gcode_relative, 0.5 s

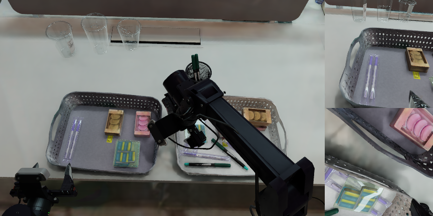R 373 -40 124, 14 15 -98, 83 52 20, 86. L 240 304 120, 97 0 -24, 1 -100 6, 88. Camera 16 5 870, 49 0 -87, 3 -100 1

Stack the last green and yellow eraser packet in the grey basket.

T1 G91 G1 X26.7 Y-81.1 Z-21.0 A3.0 B12.8 C-22.9 S87.8
